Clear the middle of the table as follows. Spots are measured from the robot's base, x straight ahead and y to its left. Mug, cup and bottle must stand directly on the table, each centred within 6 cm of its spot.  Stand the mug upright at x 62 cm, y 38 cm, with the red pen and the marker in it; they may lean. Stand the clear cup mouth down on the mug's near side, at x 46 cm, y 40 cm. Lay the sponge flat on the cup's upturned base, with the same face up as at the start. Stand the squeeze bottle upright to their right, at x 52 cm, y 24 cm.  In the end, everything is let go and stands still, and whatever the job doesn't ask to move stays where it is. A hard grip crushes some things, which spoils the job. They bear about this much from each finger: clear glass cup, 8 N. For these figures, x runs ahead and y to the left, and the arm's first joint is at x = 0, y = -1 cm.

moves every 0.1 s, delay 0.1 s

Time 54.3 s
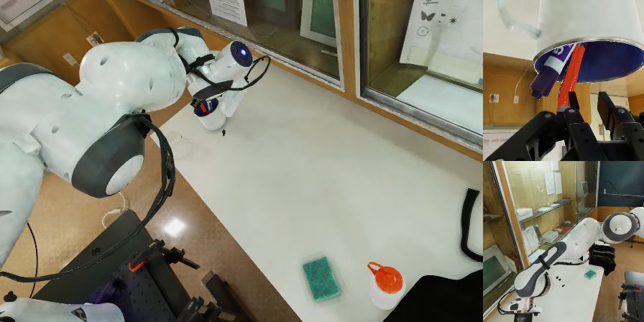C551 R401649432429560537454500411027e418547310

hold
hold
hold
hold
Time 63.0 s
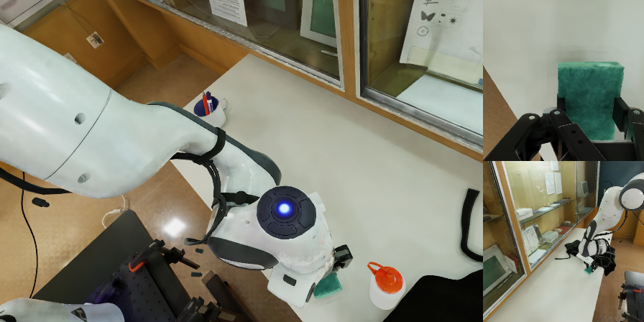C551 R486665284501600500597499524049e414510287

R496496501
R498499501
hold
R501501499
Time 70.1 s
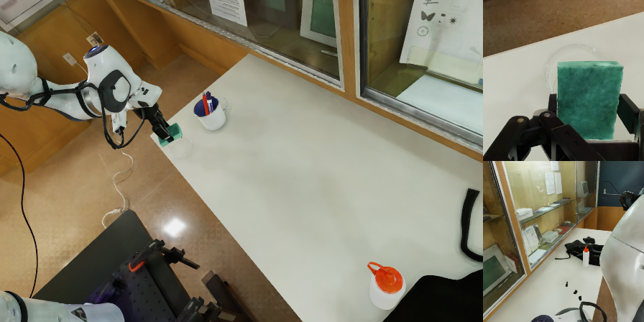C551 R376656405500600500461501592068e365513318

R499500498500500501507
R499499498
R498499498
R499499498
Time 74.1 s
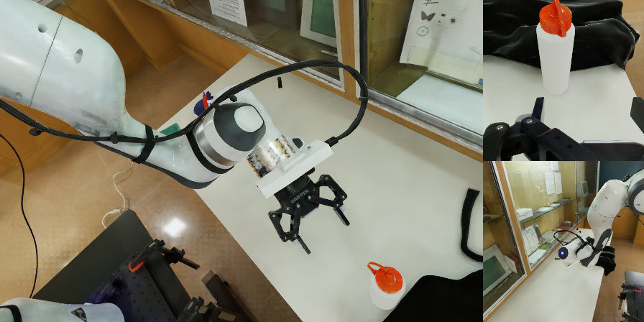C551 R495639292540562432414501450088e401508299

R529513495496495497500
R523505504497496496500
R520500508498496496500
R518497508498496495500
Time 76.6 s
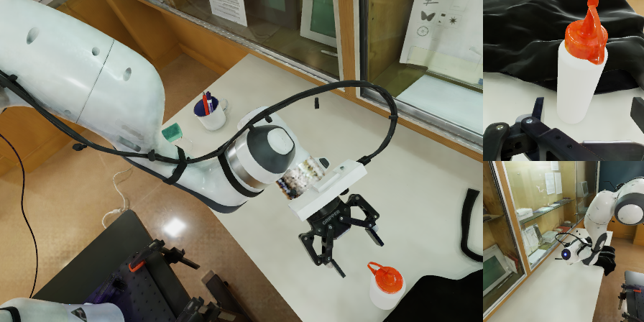C551 R510646281544557431416500446088e410517301

R521519474
R518515483
R513511491
R511508495
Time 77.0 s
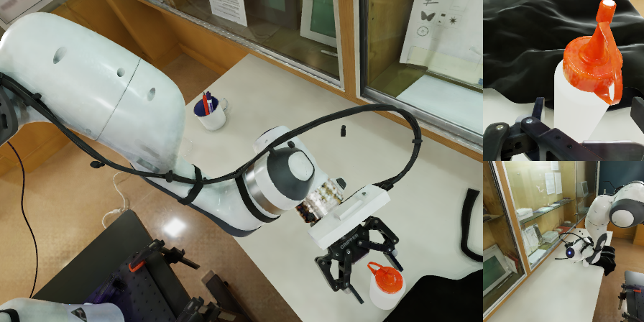C551 R514650272543558431416499446088e414521300

R508506498
R506505499
R505505500
R505504500
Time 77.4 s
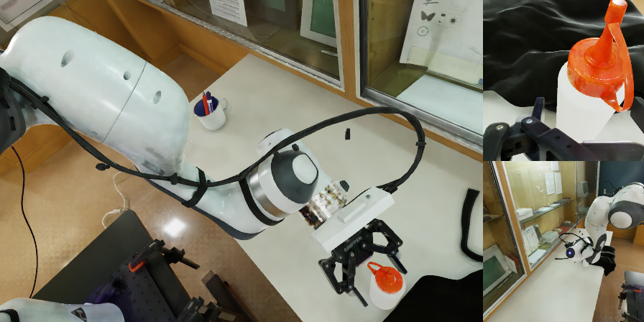C551 R516651271544557431416499446088e415522300

R505504500501499500460
R504504499501499500460
R504503499500500500460
R502503499500500500460
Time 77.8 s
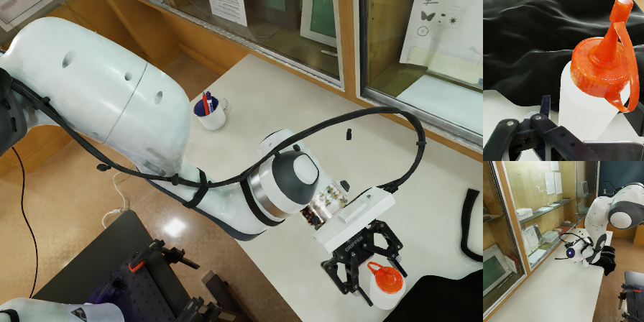C551 R517652271544557431416499446072e416523300

R502502500500500500460
R500501501500500500460
R499496501500500500460
R499492501500500500460
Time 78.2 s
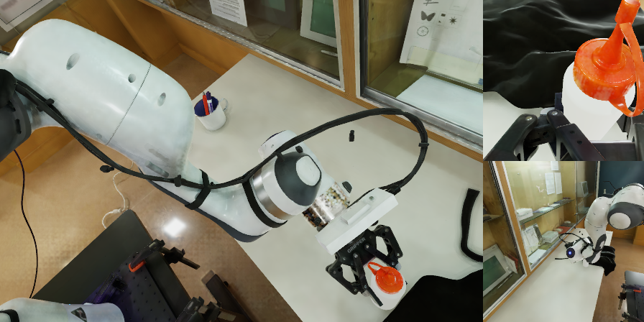C551 R517652271544557431416500446053e416523300

R499483501500500500460
R498473501
R497471500
R496471498
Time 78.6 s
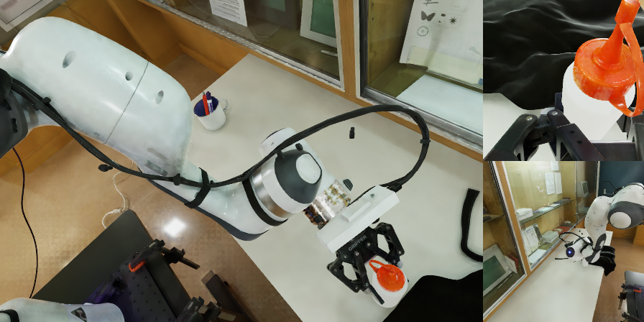C551 R518651271545557432416501446053e416523299

R492477496
R490483495498500503490
R489487494497500503490
R489489494497500503490
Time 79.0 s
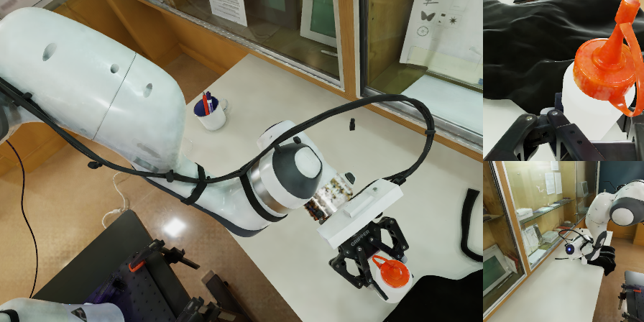C551 R520646272546558433416503446053e415520298

R490489495497500503490
R490488495497500503490
R491489497
R493491498
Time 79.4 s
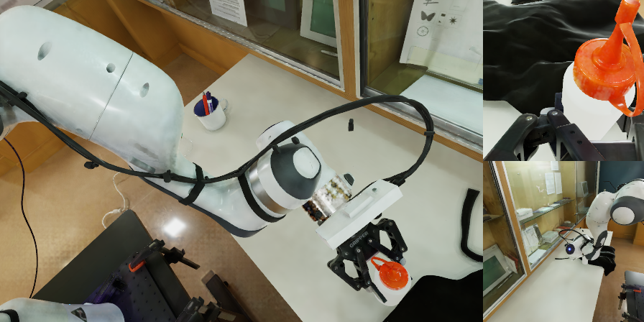C551 R519646271545558432416501446053e415519298

R495495500
R497499500
hold
R501502500
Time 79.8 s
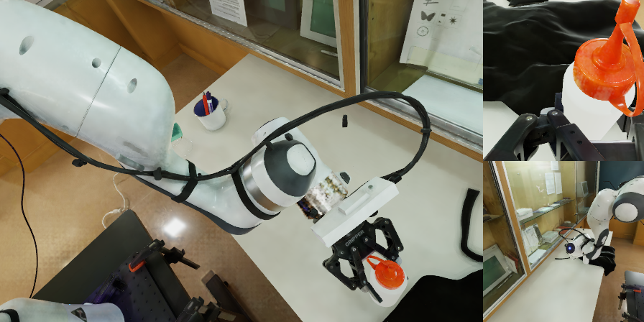C551 R517643271544557431416499445053e413517297

R502502500
R502502500
R502502500
R502502500
R502502500
R502502500
R502502500
R498498505
R494495510
R478493529500498499490
R463492545501497499490
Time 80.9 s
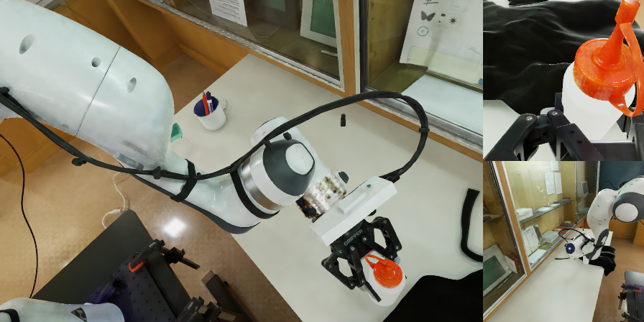C551 R516643272545557431417499445053e412516298

R446493560501494499490
R435493568502492499490
R430493569502490500490
R430492566502488500490
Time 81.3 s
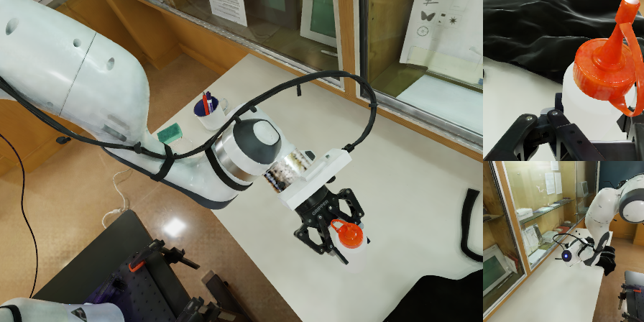C551 R504643291550557435421498438053e404513303

R432491564502488499490
R435490562502487499490
R437489562502487498490
R438490563502486498490
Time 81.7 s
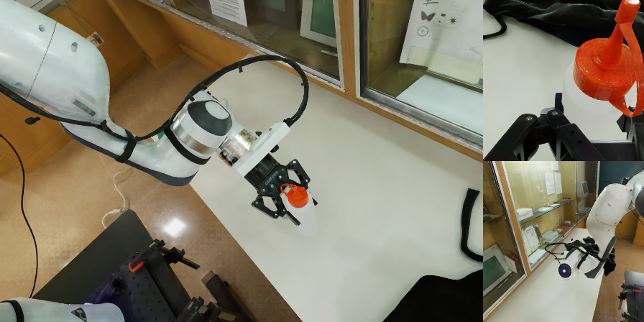C551 R483643313558558442430498428053e392509306

R439490564502486498490
R440490564502486498490
R440491564502486498490
R441491564502487498490
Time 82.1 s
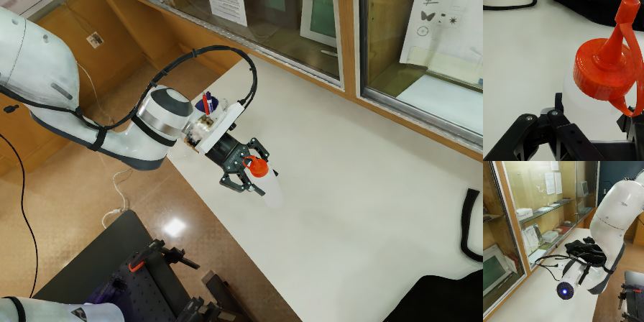C551 R464642334566558452443498418053e383507309

R441492565502487498490e480498505
R442492567502488499490e481502507
R443493569502488499490
R444494570502488499490
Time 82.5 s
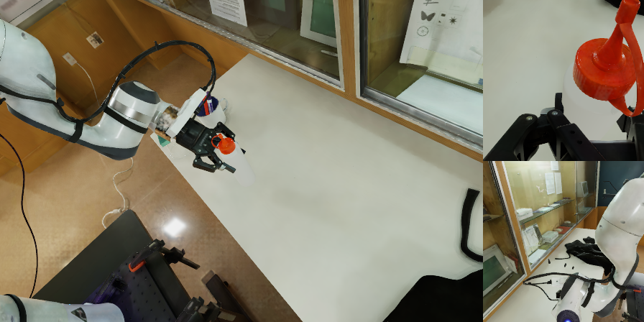C551 R445641354573558463456498410053e375507311

R444497570501489499490
R444500570500490499490
R451509564500493499490
R458516558499496500490
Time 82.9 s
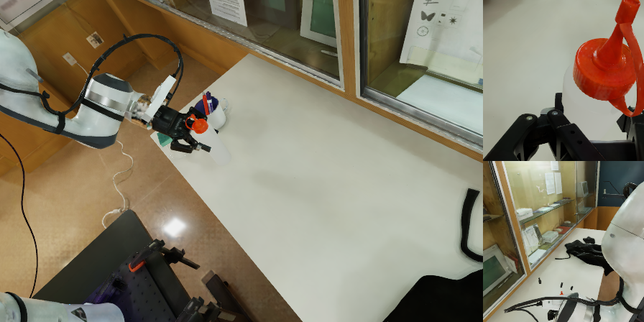C551 R426639374578558474468501405053e368509315

R476528539
R490535524
R501534512
R504528506
